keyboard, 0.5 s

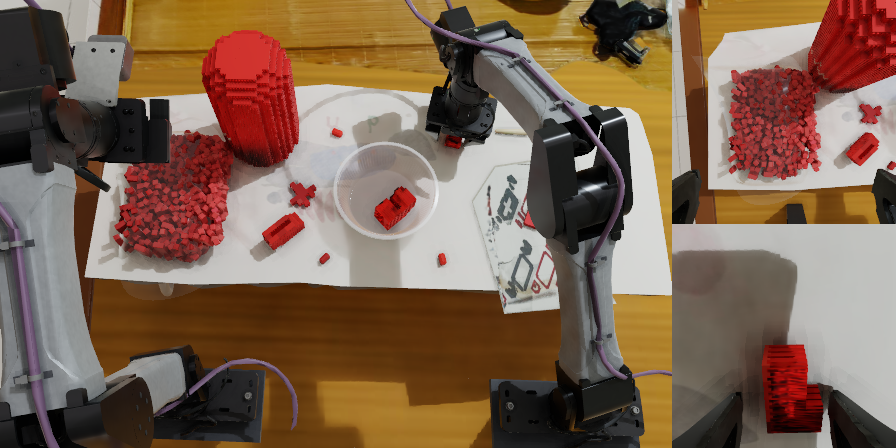R 187 915 475, 0 100 -2, 97 0 -25, 43. L -253 629 338, 4 88 47, 100 -2 -5, 90. Camera 933, -1 94 33, 100 1 0

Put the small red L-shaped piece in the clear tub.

R> a1 x43
